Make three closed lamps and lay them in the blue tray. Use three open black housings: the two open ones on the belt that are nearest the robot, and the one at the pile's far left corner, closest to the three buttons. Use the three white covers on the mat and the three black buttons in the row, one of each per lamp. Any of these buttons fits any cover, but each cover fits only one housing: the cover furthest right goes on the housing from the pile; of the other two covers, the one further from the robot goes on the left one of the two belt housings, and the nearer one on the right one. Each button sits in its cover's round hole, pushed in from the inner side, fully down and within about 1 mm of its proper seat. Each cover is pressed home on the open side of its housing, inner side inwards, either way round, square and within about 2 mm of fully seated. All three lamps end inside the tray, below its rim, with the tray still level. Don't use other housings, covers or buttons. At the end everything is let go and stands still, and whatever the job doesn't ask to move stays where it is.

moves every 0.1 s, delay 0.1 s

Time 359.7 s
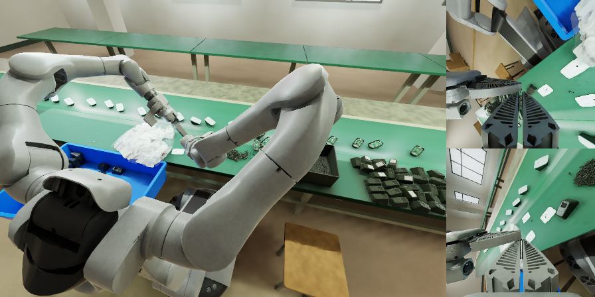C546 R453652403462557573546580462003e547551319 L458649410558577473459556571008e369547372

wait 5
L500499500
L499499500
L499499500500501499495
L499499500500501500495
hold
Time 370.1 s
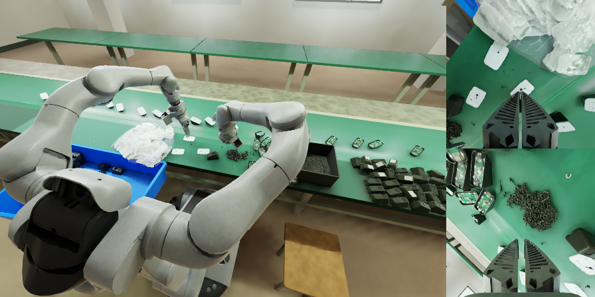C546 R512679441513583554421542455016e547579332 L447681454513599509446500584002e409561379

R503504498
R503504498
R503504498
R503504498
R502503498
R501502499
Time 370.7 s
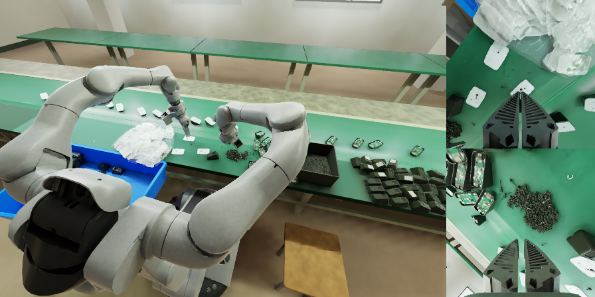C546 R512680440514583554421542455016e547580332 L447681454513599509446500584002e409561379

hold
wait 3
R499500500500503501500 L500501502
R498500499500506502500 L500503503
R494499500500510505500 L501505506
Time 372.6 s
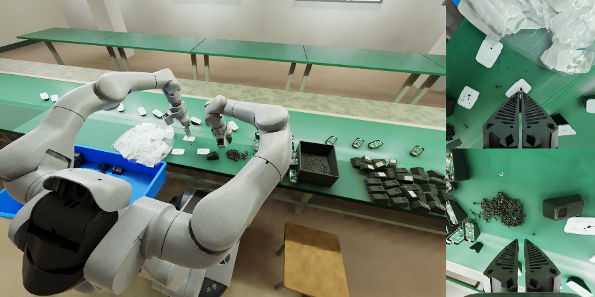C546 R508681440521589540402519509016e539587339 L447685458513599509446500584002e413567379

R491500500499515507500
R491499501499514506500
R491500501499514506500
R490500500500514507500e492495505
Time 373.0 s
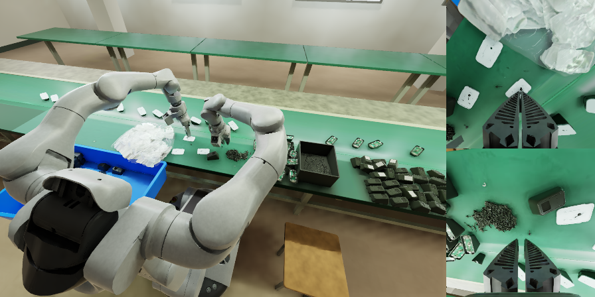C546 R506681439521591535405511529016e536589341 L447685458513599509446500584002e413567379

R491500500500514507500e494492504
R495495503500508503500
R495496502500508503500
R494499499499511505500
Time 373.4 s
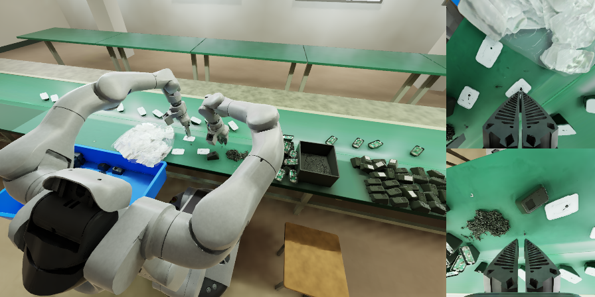C546 R504682439520593531410504543016e533588342 L447685458513599509446500584002e413567379

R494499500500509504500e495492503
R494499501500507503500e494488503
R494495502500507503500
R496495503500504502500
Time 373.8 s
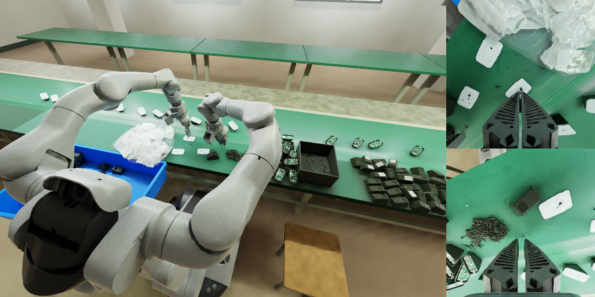C546 R503683439518594528416501554016e532587343 L447685458513599509446500584002e413567379

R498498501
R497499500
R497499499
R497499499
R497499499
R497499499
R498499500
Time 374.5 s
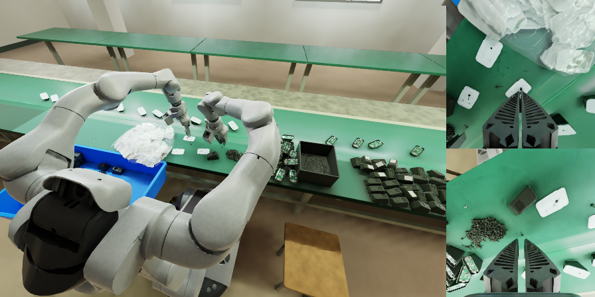C546 R502682439518594527417500556016e531586344 L447685458513599509446500584002e413567379

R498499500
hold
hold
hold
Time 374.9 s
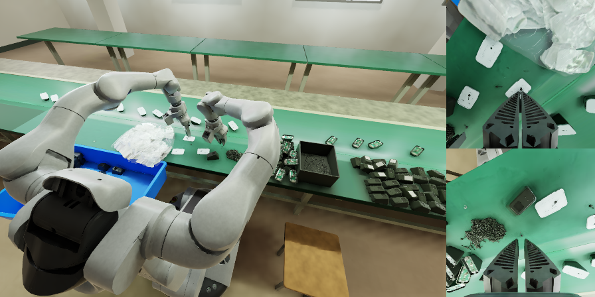C546 R502682439518594527417500556016e531586344 L447685458513599509446500584002e413567379

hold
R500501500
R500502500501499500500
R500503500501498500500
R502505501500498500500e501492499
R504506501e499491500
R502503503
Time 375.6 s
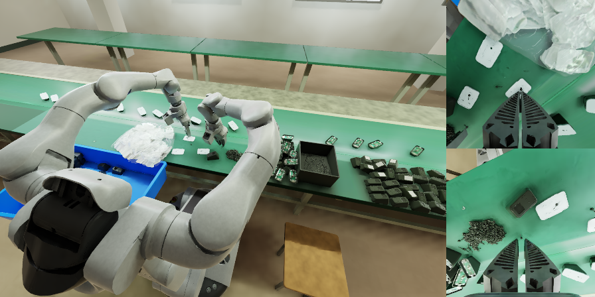C546 R501684438517595527416499554016e531586343 L447685458513599509446500584002e413567379

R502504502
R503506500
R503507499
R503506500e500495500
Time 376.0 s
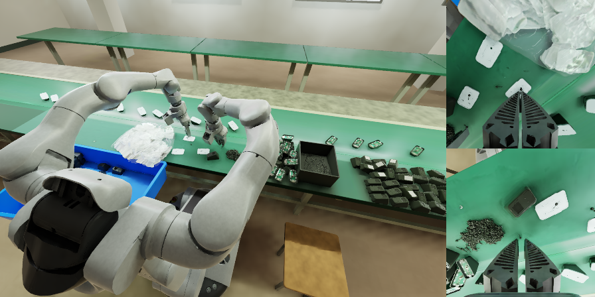C546 R501684439516595528416499554016e531585344 L447685458513599509446500584002e413567379

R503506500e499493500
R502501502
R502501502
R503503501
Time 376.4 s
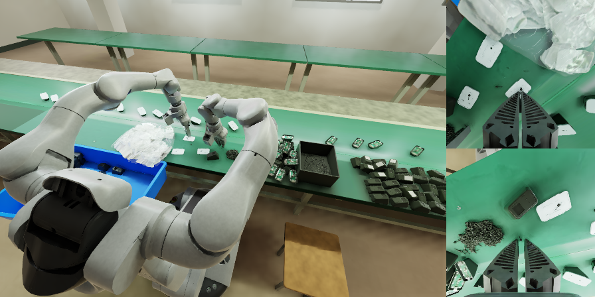C546 R501686439517595528416499554016e530583344 L447685458513599509446500584002e413567379

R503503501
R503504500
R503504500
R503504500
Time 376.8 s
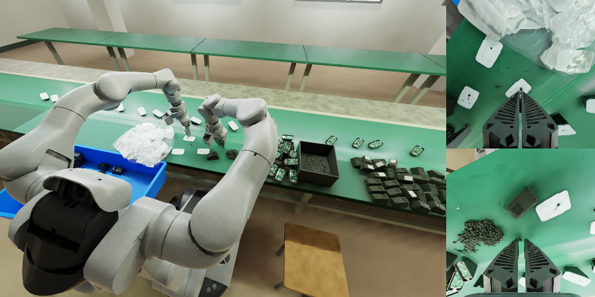C546 R501686439517595528416499554016e530583344 L447685458513599509446500584002e413567379

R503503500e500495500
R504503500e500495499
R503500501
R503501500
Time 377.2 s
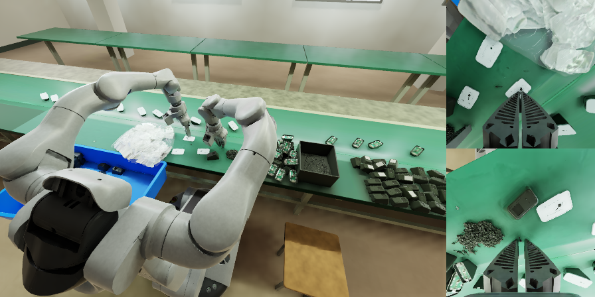C546 R501687439517595528416499554016e529583344 L447685458513599509446500584002e413567379

R503501500
R503501500
R502501500
R502501500
R503501500
R503501500
R502501500
R502501500
R502500500
R502500500
R502501500
R503500500501500500495
R503500499501500500495
R502500499500500500495 L500501500
R501500500500499500495
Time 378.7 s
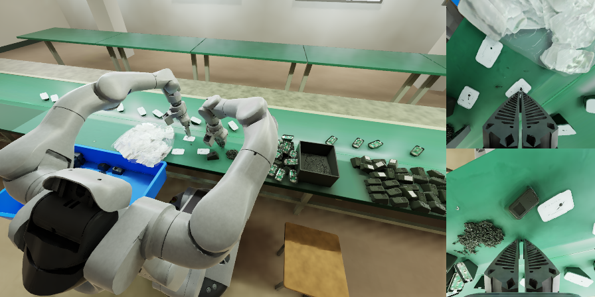C546 R502687439517594528416499554011e530582344 L447685458513599509446500584002e413567379

R501500501500499500495 L501501500
R501500500500500499495 L501501500
R501496500 L500502500
R501492500 L500502500
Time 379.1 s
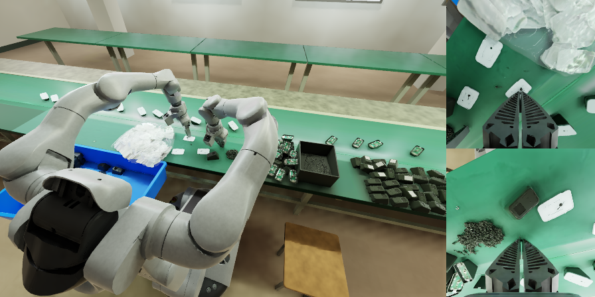C546 R502687439517594528416499554005e530582344 L447685458513599509446500584002e414567379

R500487501500500500507
R498484500 L500502501
R497486501
R498488501
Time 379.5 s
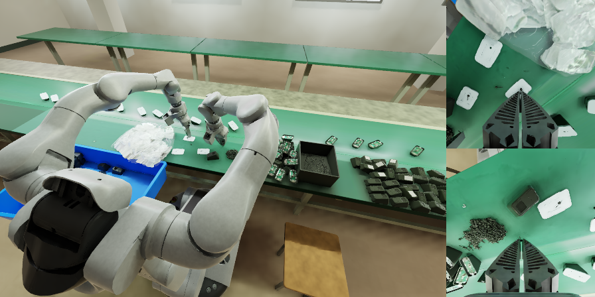C546 R502684439518594528416500554005e530580344 L447685458513599509446500584002e414568379

R498489500e499489499 L501501500
R497491500e499489499
R498495501 L500502499
R497499500
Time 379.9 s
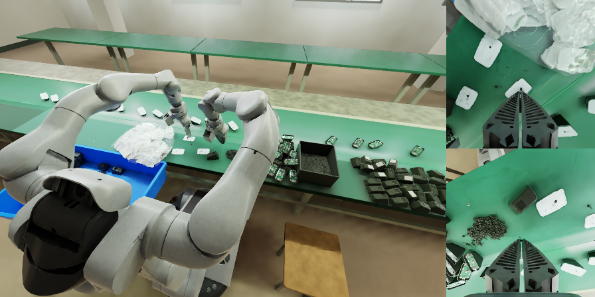C546 R503680439518594528416499554005e530577343 L448686458513599509446500584002e414568379

R498500499 L500502500
hold
hold
hold
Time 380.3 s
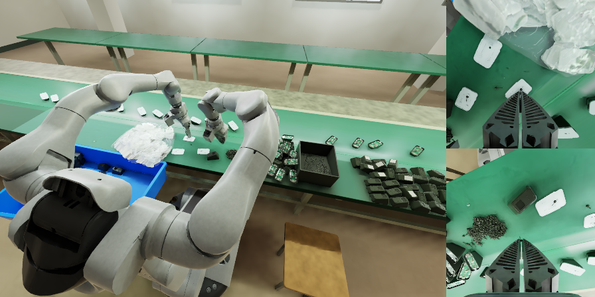C546 R502680439517594528416499554005e530577343 L447686458513599509446500584002e414568379

L501498500
L501496500
L501496500
L501495500
Re498494500 L500494500
Re498493500 L500494499
R499498502 L499496500
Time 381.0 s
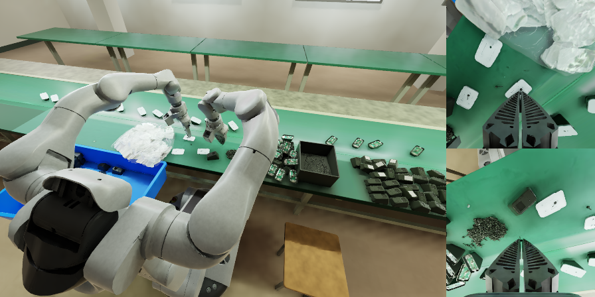C546 R502680439517595528416499554005e529576343 L448685458513599509446500584002e414568379

R501500500 L499498500
L499498500
L499498500
L499498500
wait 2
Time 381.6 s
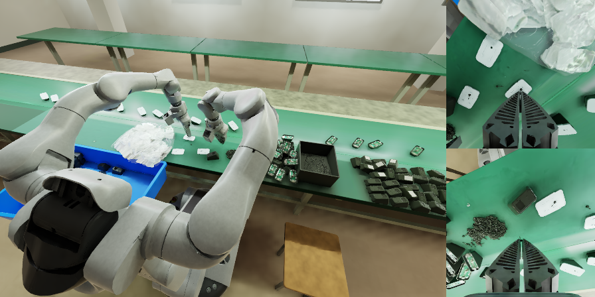C546 R502680439517594528416499554005e529575344 L448685458513599509446500584002e414567379

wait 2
R498499499501497499500 L500500500500499500500
R496497498501495497500 L500500500500497500500
R495494497502490494500 L501500501500496500500
R493492496503486492500 L501501500499496500500
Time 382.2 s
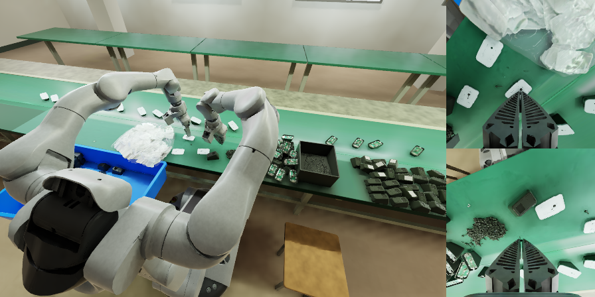C546 R500679438518594530413501549005e529573343 L447684458513599509444499583002e414567379

R490491494504484491500 L502502499499496500500
R489490494504484490500 L502503497499496499500
R488490493504483490500 L502505498500497499500
R488490493504483490500 L500506498
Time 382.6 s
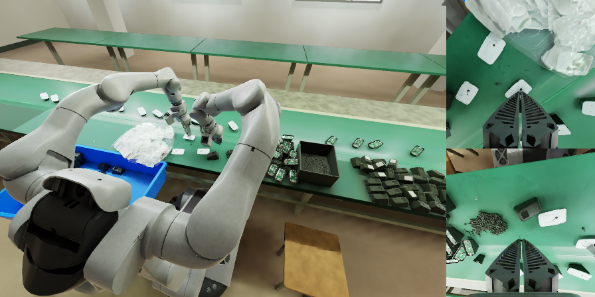C546 R496676435522590538405511530005e529567342 L447684459512599510440499580002e415568379

R488490493504483490500 L501506498
R488489494504483489500 L501507498e505506500
R488490493504483489500e499490497 L502506498499499500509
R488490493504483490500e501492496 L504500500500500500509
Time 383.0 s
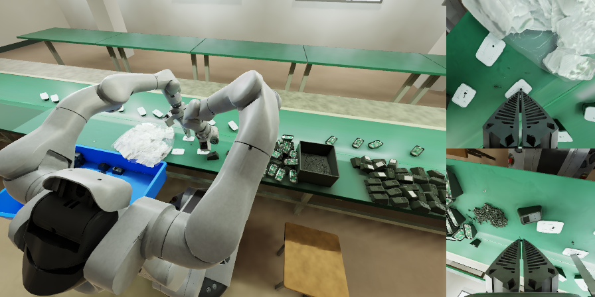C546 R491673432525584548403524508005e527560340 L446686458512599510439500579002e415569379

R486490493504483491500 L503501499500500500507
R487489493504483491500 L500503498
R488491493503483490500 L500498498
R487490493504483490500 L501494498
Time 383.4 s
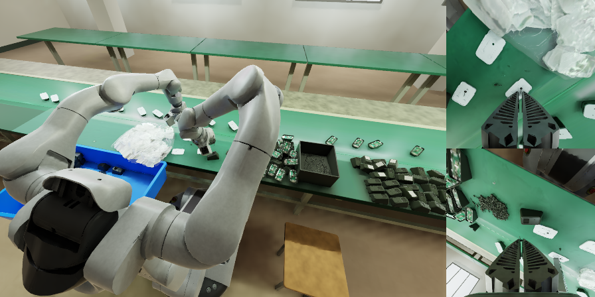C546 R486670429523579557407535489004e527557339 L447686459512599510439499579008e416569379

R487491492504482490500 L501484494498500498500
R488491492504483490500 L502476489497500496500
R489491494503485491500 L502472482496500493500e471469500
R490492494503486491500 L505472475495501491500
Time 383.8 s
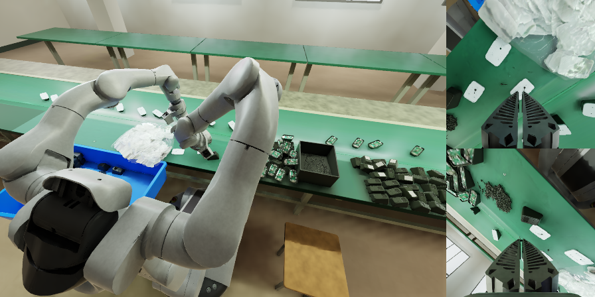C546 R479667425518572567419549468004e525551337 L448680455515599507439504579008e413564378

R492494495502488493500e500496498 L503475478495501492500
R492494495502489493500e501497498 L505475479495501492500
R492493496503489493500 L507474475495501490500
R490492495503488494500 L507474474495500490500
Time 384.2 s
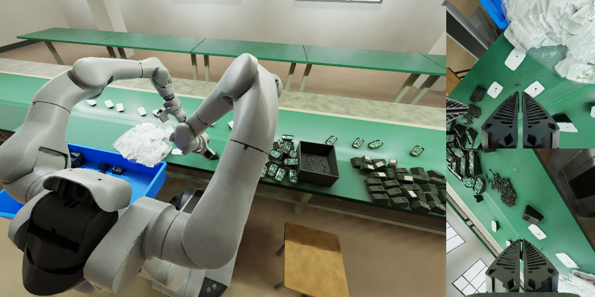C546 R476665422514569571431558457004e524549336 L449671445525597498442517579008e401554378

R491493495503488493500 L505473475494500490500
R492494495503489493500 L506473474494501490500
R492494495502489493500 L506474474494501490500
R493493495502488493500 L506474474494501490500
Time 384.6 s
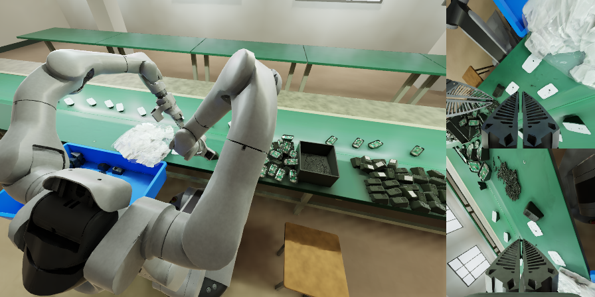C546 R472662420508565576443565450004e523546335 L450662433537592490445531578008e390548376

R492493495503488492500 L507473473494501490500
R492494495503489493500 L507474474494501490500
R491494495503488493500 L507473473494501490500
R492493494503487492500 L507473473493502489500
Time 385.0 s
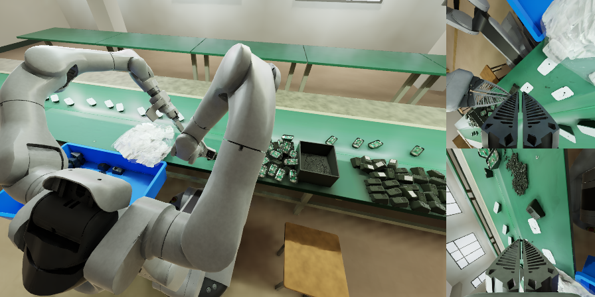C546 R468660417501562579458572444004e521543333 L452653422548586481451544575008e380544373

R493494495502489493500 L506476477494502490500
R492494495503487492500 L504483484496501493500e480503497
R490493494504484490500e500493494 L503486486497501495500
R489493492503483489500 L500494491497500497500
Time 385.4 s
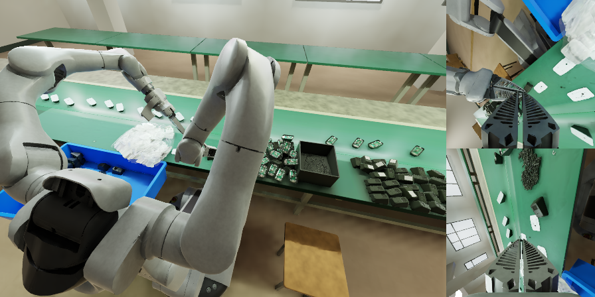C546 R465658415493559581477578441004e520539331 L454645414557578474459555572008e373544371

R490493492503484490500 L499499497
R490491493504484490500
R489492492504483490500
R489492493504483490500
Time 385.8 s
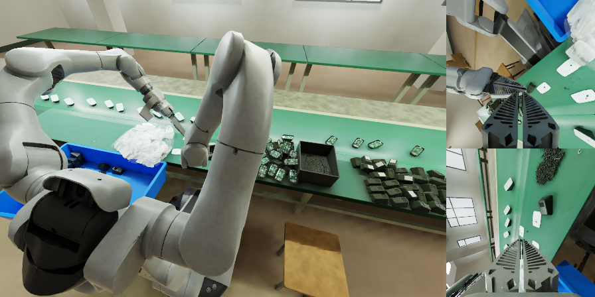C546 R460656411482557580502582442004e519535327 L454644412559576472460557571008e371544371

R490492493504483490500
R490492493504484490500
R491493494504486491500
R493494496503489493500
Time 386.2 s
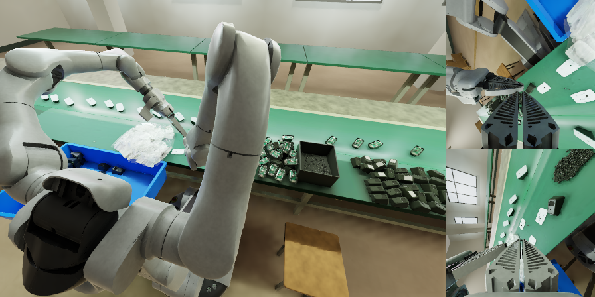C546 R456654407472556578525583450004e517530323 L454644412559576472460557571008e371544371

R494495496502491495500
R494496496502492496500
R494497497501493496500
R494497497501494496500
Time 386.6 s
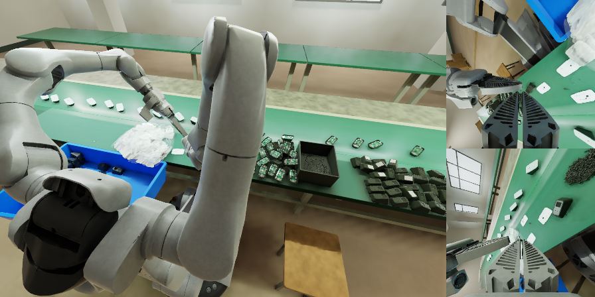C546 R454653405467556576537582456004e516527321 L454644412559576472460557571008e371544371

R495496499502495497500e501498497
R496497499502495497500e502498497
R496497498501494497500
R497497498501496498500
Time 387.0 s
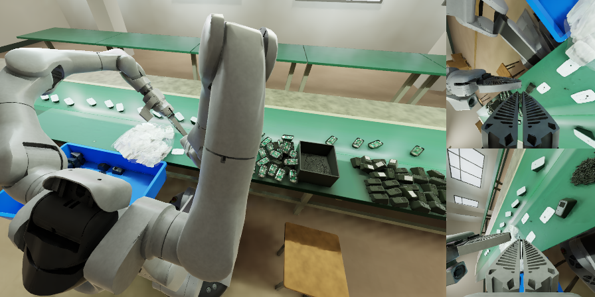C546 R453652404464557574544580460004e515526320 L454644412559576472460557571008e371544371

R498497500
R498499501
R498499501
R499499501
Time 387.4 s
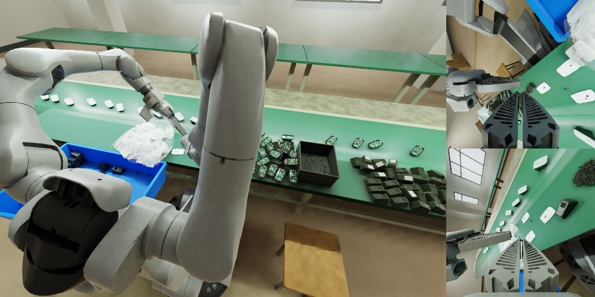C546 R453652403463557573546580461004e515525319 L454644412559576472460557571008e371544371

R499499501
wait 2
L502502499
L503504498
L506506497
L507506497
L506506497
L505505497
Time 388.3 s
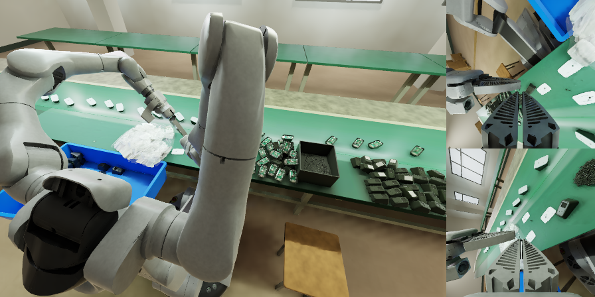C546 R452652404463557573546580461004e515526319 L456646412559576472459557571008e371545372

L505504497
L505504497
L505504498
L504503498
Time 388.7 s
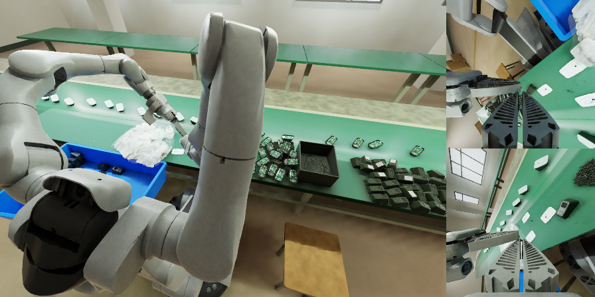C546 R452652404463557574546580462004e515526319 L457648411559576472459557571008e371546372

L502502497
L501501497
hold
hold
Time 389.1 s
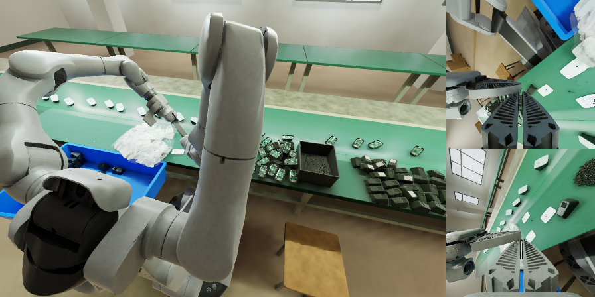C546 R452652404463557573546580462004e515526319 L457649410559576472460557572008e370546372

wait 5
L499500499
hold
L499500499500500500495
L499500499500500500495
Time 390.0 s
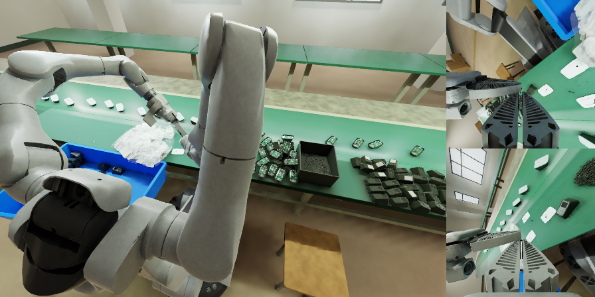C546 R452652404462557573546580462004e515526319 L457649410559576473460557572006e370546372

hold
hold
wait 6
R501500500500500500514
R501500500500500500506
